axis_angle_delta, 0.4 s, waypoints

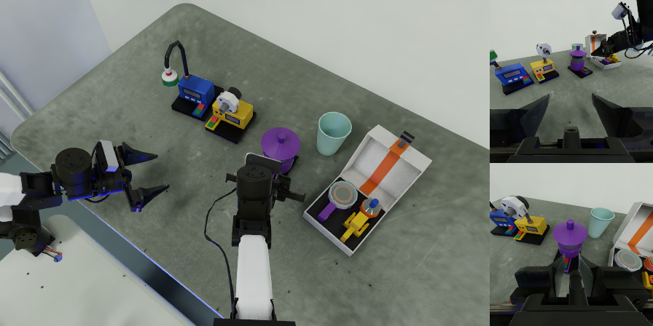R 427 -65 116, 80 26 -54, 31 -95 -1, 24. L 275 146 110, 82 -46 -35, -49 -87 0, 83. Camera 80 -241 821, 40 29 -87, 59 -81 0

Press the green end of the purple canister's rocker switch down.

right position: 0.1 2.2 -5.2; rotation: -0.18 0.67 -0.72 10.3; gripper: 0.0
left position: 0.0 -0.1 0.0; rotation: 0.52 -0.82 0.25 0.2; gripper: 8.4
